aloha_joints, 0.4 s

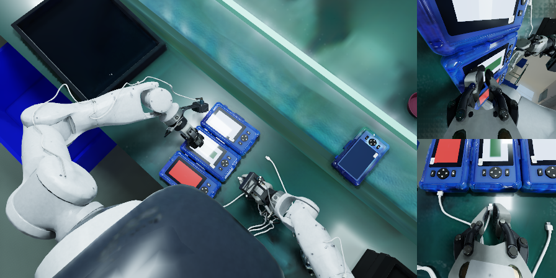R joints -21 -49 -18 -84 -49 -30 -7, 332 -18 22, -7 82 -57, 100 8 0, 10. L joints 70 -38 -51 -90 -14 1 -57, 329 190 35, 5 -72 -69, 4 -69 72, 0. Camera 182 16 1020, 18 16 -97, 67 -75 0
[1.225, -0.662, -0.887, -1.569, -0.237, 0.019, -0.987, 0.00, -0.359, -0.863, -0.319, -1.464, -0.848, -0.531, -0.121, 0.08]

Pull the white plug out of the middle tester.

[1.228, -0.648, -0.888, -1.587, -0.237, 0.042, -0.987, 0.00, -0.356, -0.776, -0.310, -1.465, -0.902, -0.584, -0.176, 0.23]
